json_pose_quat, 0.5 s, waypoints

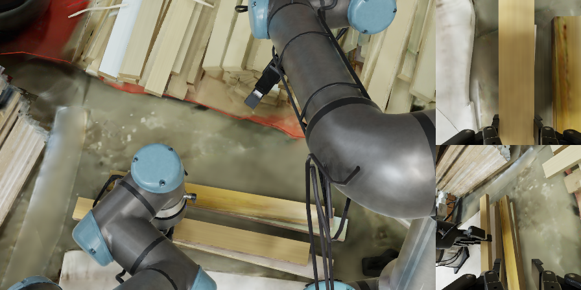R 422 -191 184, -34 67 -66, 57 -42 -71, 42. L 262 20 60, 0 0 -100, 89 -46 0, 43. Camera -106 28 1263, 39 -11 -92, -27 -96 0
{"right": {"position": [0.422, -0.191, 0.184], "rotation": [0.409, -0.841, -0.353, 0.029], "gripper": 0.042}, "left": {"position": [0.262, 0.020, 0.060], "rotation": [0.001, -0.856, -0.517, -0.002], "gripper": 0.043}}

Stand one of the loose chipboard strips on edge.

{"left": {"position": [0.364, -0.055, 0.132], "rotation": [-0.205, -0.853, -0.465, -0.114], "gripper": 0.003}}
